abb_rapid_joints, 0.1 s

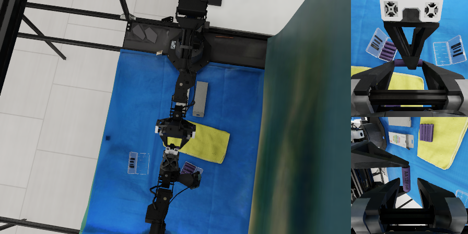R joints 0 -7 35 2 12 89, -2 -19 186, 0 76 -65, 0 -65 -76, 30. L joints 1 -4 28 -3 17 1, 1 -1 190, 0 -75 -66, -100 -1 1, 48. Camera 25 -94 1302, -3 18 -98, 99 16 0
T_ROB_R: MoveAbsJ [0.2,-6.9,35.1,2.2,11.9,88.6], vmax, fine, tool0;
T_ROB_R: g_MoveTo 29.7;
T_ROB_L: MoveAbsJ [0.7,-4.4,27.9,-2.7,16.8,1.4], vmax, fine, tool0;
T_ROB_L: g_MoveTo 48.0;

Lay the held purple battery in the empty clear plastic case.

T_ROB_R: MoveAbsJ [0.3,-7.0,34.9,2.7,11.9,88.2], vmax, fine, tool0;
T_ROB_R: g_MoveTo 29.6;
T_ROB_L: MoveAbsJ [0.6,-4.2,27.6,-2.7,16.7,1.5], vmax, fine, tool0;
T_ROB_L: g_MoveTo 42.1;
